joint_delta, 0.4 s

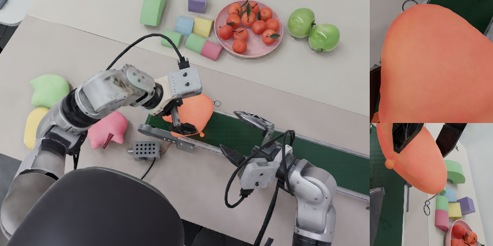R joints -19 -37 0 -6 3 -33 64, 277 -73 188, 34 90 -28, 64 0 77, 74. L joints -60 34 -21 -17 -37 93 -32, 304 21 157, 26 -56 -78, -86 -50 8, 82. Camera 73 -52 733, 33 12 -94, 34 -94 0

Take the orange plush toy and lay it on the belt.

R499541481566354263435499 L487516502513417482564490
